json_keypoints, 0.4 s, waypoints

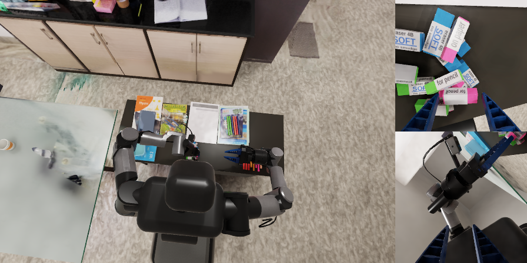R 264 -208 218, 0 100 0, -71 0 -71, 31. L 271 -16 39, -1 -29 -96, 0 -96 29, 55. Camera 63 -47 1266, 30 2 -95, 10 -100 1
{"right": {"points": [264.3, -328.0, 218.3, 281.8, -208.0, 236.5, 245.7, -208.1, 200.3]}, "left": {"points": [272.2, 19.0, 153.6, 271.3, -51.4, 49.4, 271.4, 20.2, 27.9]}}

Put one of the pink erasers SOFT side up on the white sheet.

{"right": {"points": [264.2, -327.9, 218.3, 281.5, -207.9, 236.4, 245.7, -208.0, 200.4]}, "left": {"points": [271.2, 18.9, 150.5, 270.3, -51.2, 46.3, 270.5, 19.4, 24.9]}}
